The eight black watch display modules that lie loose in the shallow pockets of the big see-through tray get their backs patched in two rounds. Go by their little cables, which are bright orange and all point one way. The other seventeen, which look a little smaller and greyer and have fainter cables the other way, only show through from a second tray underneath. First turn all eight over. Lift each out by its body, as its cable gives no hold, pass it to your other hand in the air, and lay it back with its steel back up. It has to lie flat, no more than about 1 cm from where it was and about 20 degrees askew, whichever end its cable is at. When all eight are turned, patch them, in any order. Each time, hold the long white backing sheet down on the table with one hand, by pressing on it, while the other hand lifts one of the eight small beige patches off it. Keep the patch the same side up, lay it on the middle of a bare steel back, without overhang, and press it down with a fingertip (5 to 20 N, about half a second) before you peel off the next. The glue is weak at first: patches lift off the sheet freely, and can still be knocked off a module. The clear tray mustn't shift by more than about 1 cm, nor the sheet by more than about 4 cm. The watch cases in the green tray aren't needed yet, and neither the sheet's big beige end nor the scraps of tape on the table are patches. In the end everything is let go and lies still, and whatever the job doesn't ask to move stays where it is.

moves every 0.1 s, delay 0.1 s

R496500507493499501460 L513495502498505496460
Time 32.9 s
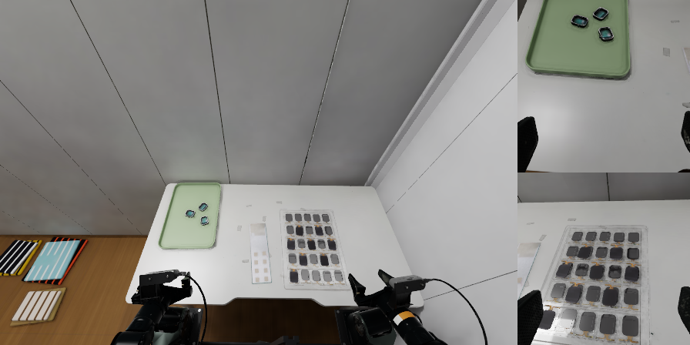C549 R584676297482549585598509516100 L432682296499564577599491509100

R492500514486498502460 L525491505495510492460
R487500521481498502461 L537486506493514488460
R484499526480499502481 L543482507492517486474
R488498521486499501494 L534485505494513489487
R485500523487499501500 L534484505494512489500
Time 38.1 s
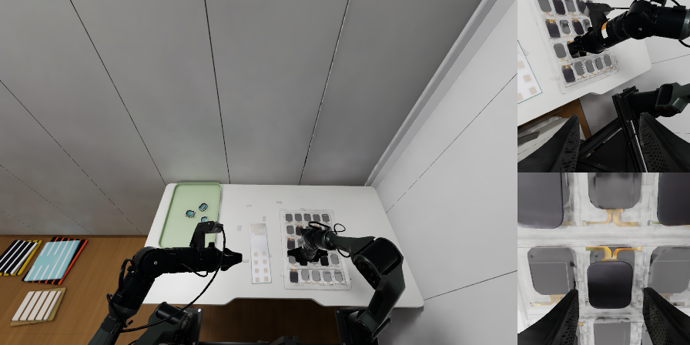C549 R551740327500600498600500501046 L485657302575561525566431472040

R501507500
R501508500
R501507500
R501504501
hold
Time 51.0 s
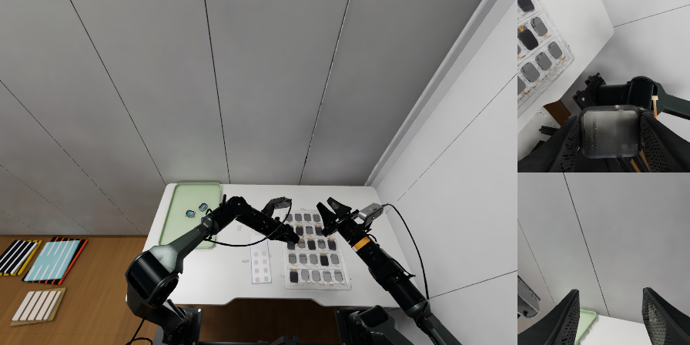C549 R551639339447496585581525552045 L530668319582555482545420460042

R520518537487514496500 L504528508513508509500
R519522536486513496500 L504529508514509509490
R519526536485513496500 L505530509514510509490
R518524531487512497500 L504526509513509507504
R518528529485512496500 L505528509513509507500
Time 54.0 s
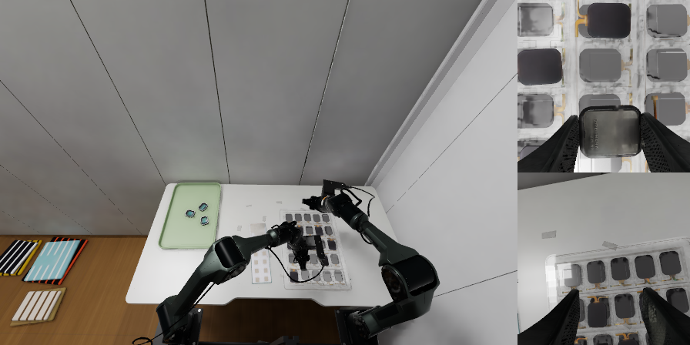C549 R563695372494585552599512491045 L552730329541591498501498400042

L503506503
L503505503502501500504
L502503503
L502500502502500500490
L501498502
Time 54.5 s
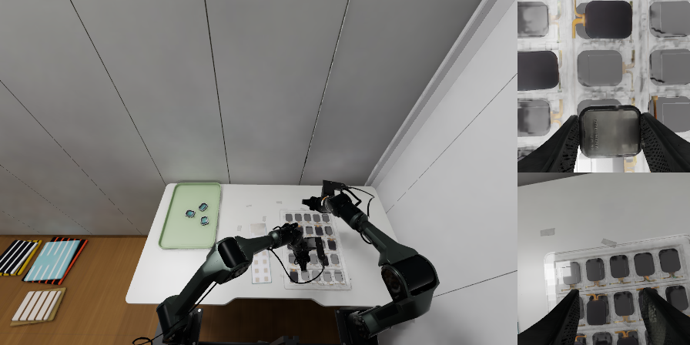C549 R563696372494585552599512491045 L553733329540592498500498400042

L501498503501500500504
L500498503
L500498503501500500490
L499499502
L499499502501500500504
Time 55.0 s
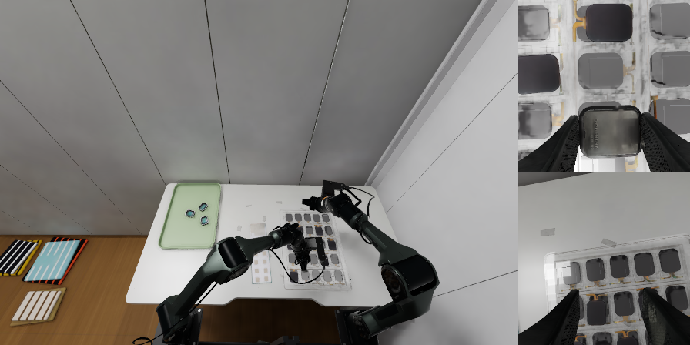C549 R563696372494585552599512491045 L553733329540591499499499400042

hold
L499499501500499500490
hold
L499506499500499500504
L499513498
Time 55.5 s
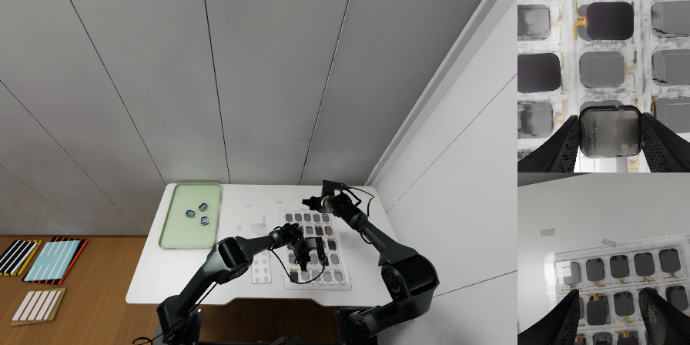C549 R563696372494585552599512491045 L553733329540592499498500400042

L498517498500500499490
L498519496
L498519496499500500504
L498517496
L498513497499500501490
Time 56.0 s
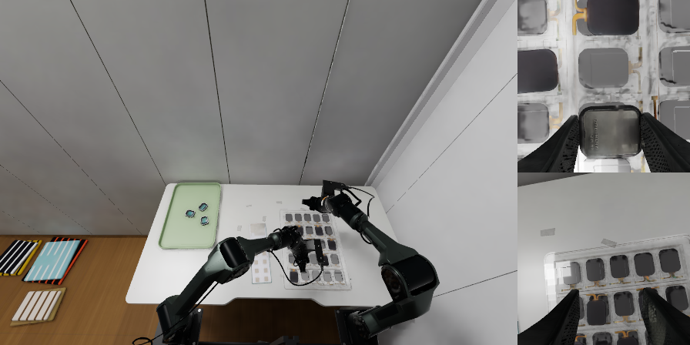C549 R563696372494585552599512491045 L553738330541591501499501400042

L498512497
L498512496499501501504
L499513497
L499511497499500500490
L498509496
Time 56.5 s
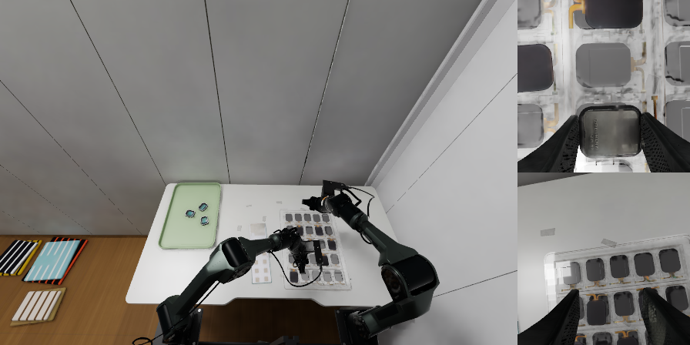C549 R563696372494585552599512491045 L553741330541591501499502400042

L498507496499500500504
L498505497
L499505497499500501490
L498504497
L498504497498500501504
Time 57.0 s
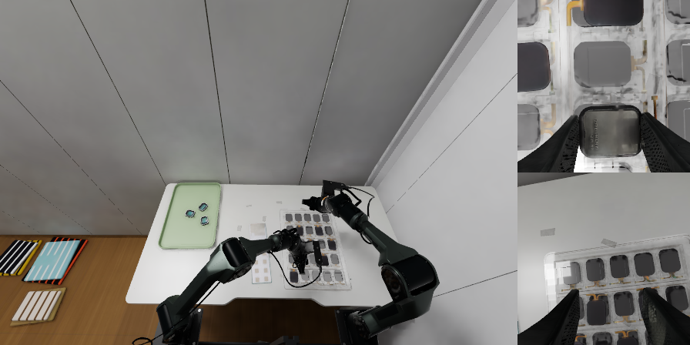C549 R563696372494585552599512491045 L553742329541591501499502400042

L499503497
L499502498499500500490
L499501499
L499500499500500500504
hold
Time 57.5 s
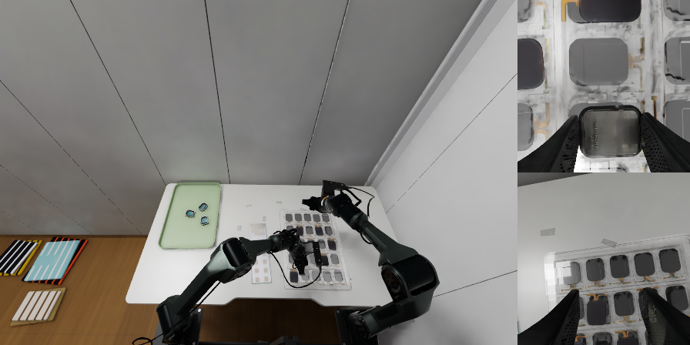C549 R563696372494585552599512491045 L552743329541591500499500400042

L500500500500500500490
L500500500500500500514
L500500500500500500506
hold
hold
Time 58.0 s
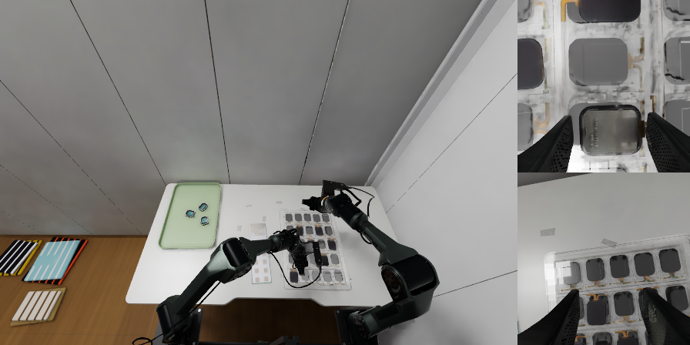C549 R563696372494585552599512491045 L552743329541591500499500400049

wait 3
L500493500
L500487500
L491477504499499500500
L483468508499497500500
L476465516497492499500
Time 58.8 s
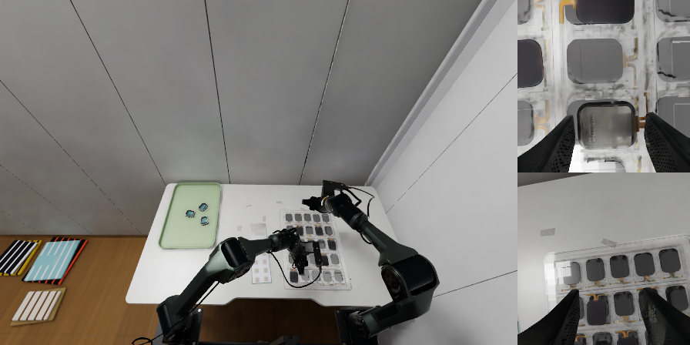C549 R563696372494585552599512491045 L551740328541591499499500400048

L472467523495488498500
L471472524494487498500
L471474524493485497500
L470475524492484496500
L474478522492484496500
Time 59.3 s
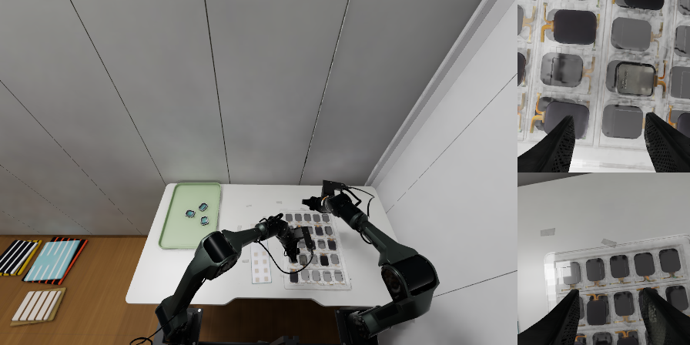C549 R563696372494585552599512491045 L542729336543590500512495401048

L474478523492483496500
L472478524491482495500
L477482519492485496500
R496511499494500499500 L476481520492484495500
R492523498488499498500 L474480522492482494500
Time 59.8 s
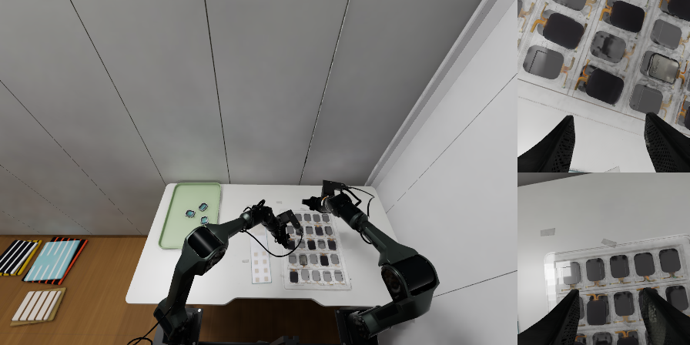C549 R563696372494586551599512491045 L530721347548588502535483408048

R492522497488499498500 L480484517493485495500
R490529493485499498500 L479483518493484494500
R488533491482499498500 L476481521492483493500
R490527492485499498500 L481484515493486495500
R490530489484499497500 L481483517493485494500
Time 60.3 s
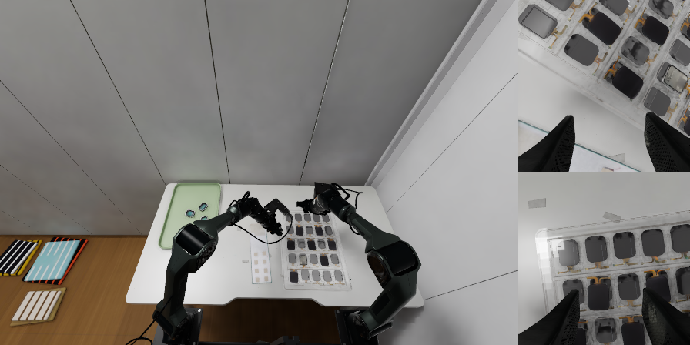C549 R558707370496594534599508490045 L521715355553584505553472420048

R488533487483499497500 L479482519493483493500
R490529489485499498500 L483484515493486494500
R490532487484498498500 L483484516494486493500
R491532487485498498500 L484484516494486493500
R491532487486498498500 L486484515494487493500
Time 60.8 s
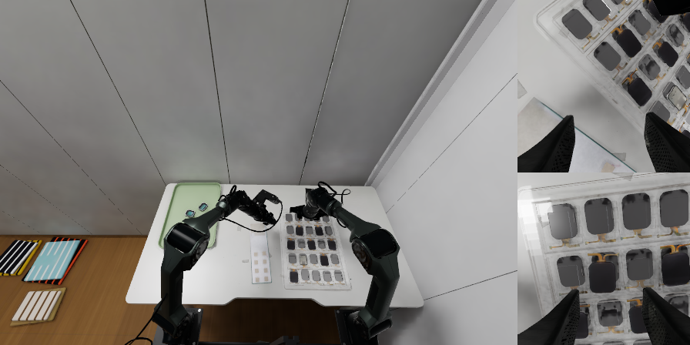C549 R554719367498599513600503491045 L513711361558581510565461434048

R494524488489499498500 L490487511495490495500
R497520492493499499500 L495488508497492496500
R499517494496500499500 L500489507498494496500
R499516496 L502488507498494496500
R499515497 L502489507499495497500
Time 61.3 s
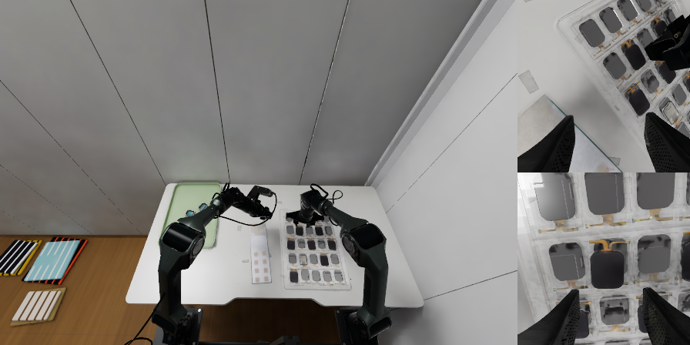C549 R552729363500600501600500492045 L510709365561578512570454445048

R500514497498500500500 L502489508499495497500
R500513497 L502489508500496497500
R501512497 L502490508500496497500
R501511497 L502490507500496497500
R501511497 L502491507499496497500
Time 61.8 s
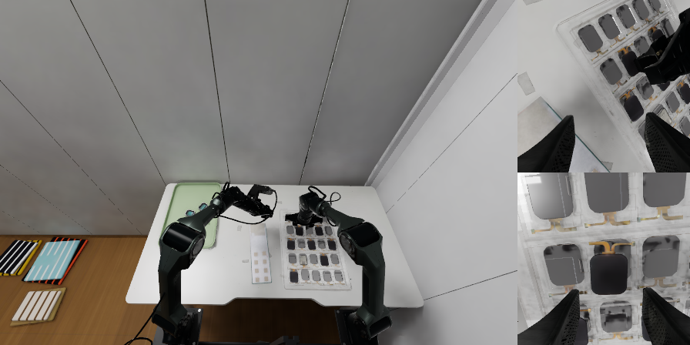C549 R551733363500600500600500493045 L511707366562577513571452449048

R501509497 L501492507500497498500
R501506498 L501492506
R501504498 L500494505
R501503498 L500494505
R501503498 L500494505
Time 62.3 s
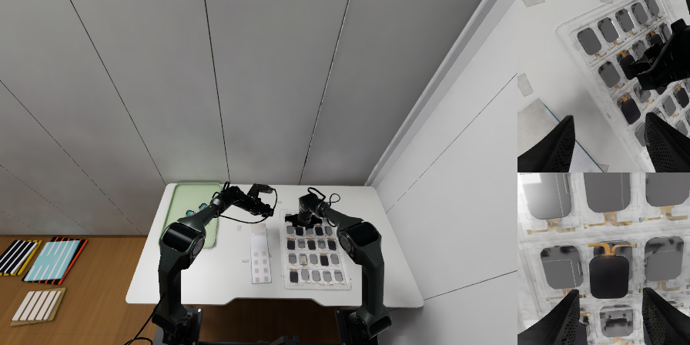C549 R551735363500600500600500493045 L512706366563577514572450451048

R501503498 L500495504
R501503498 L500497502
R501502499
hold
hold
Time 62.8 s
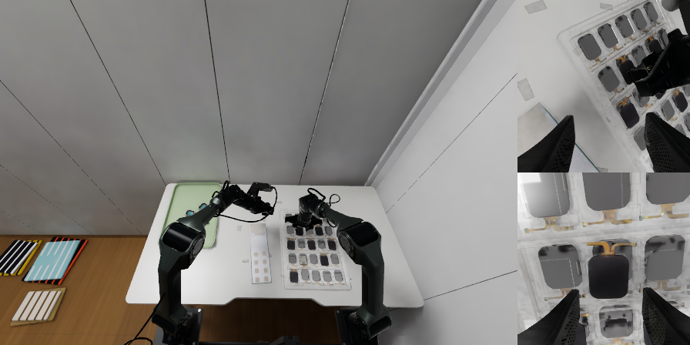C549 R551735362500600500600500493045 L512705367563576515572450452048

hold
R500506500
R500511500
R500513501
R500511501
R500509501
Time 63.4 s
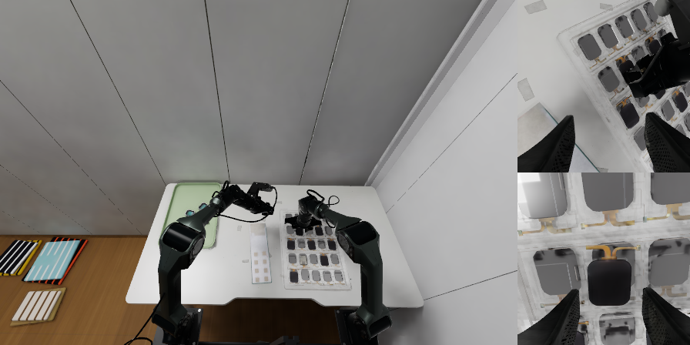C549 R551739362500600499600500493045 L512705367563576515572450452048

R500508501
R500508501
R500509500
R501506500
R501503500
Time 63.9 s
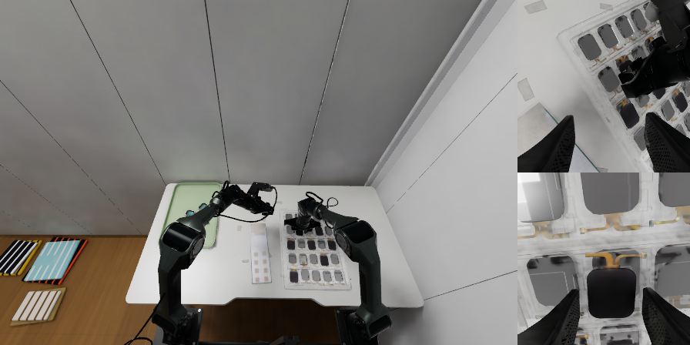C549 R551742362500600499600500493045 L512705367563576515572450452048

hold
hold
hold
R500500501499500500481
R500500501499500500481
R500500501499500500491
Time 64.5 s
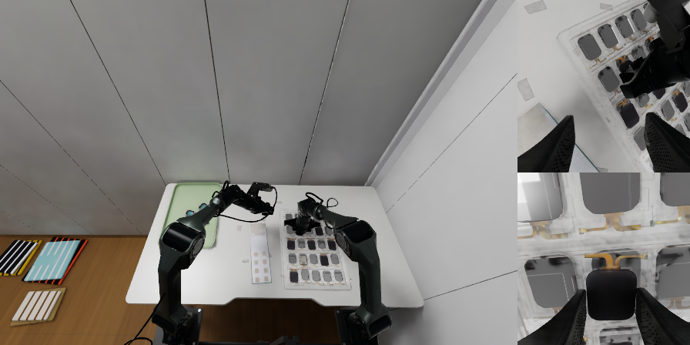C549 R551743362500600499600500493035 L512705367563576515572450452048

R500500500500500500493
R499500500500500500493
R500500500500500500493
R500493499
R500486500
R499473503503499500490
R498461506506499501490
R496452509512498502504
